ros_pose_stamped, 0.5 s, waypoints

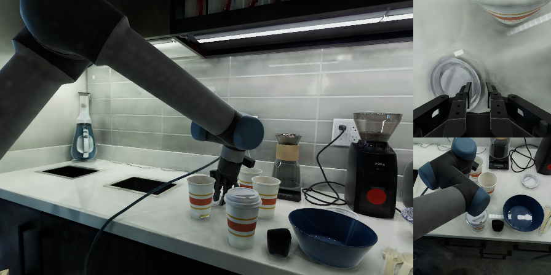R 669 156 28, -7 27 -96, 23 -93 -27, 21. Camera 253 -410 308, 53 84 -10, 85 -53 3
pose: {position: {x: 0.6686, y: 0.1563, z: 0.0284}, orientation: {x: -0.983, y: -0.122, z: 0.018, w: 0.137}}
gripper: {position: 0.0212}

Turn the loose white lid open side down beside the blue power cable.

pose: {position: {x: 0.6689, y: 0.1571, z: 0.0261}, orientation: {x: -0.983, y: -0.122, z: 0.017, w: 0.137}}
gripper: {position: 0.0003}
